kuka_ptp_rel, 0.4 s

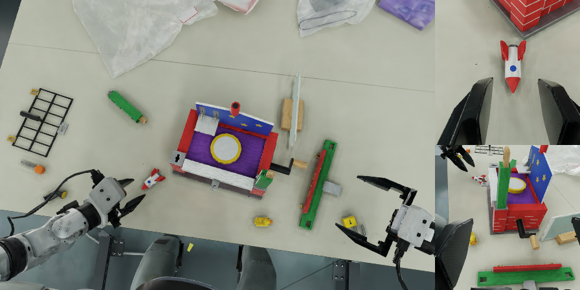R joints -64 -104 91 14 97 -41 83, 238 -226 205, 31 91 -29, 95 -27 16, 82. L joints -9 106 -60 -31 -61 -24 3, 211 170 47, 62 -52 -59, -65 -76 0, 36. Camera 141 -16 837, 24 4 -97, 17 -98 0

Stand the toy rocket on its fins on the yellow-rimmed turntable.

R: PTP_REL {A1 3.66, A2 -0.51, A3 3.76, A4 -5.88, A5 5.28, A6 -2.25, A7 -3.30}
R: GRIP(82.5)
L: GRIP(35.3)
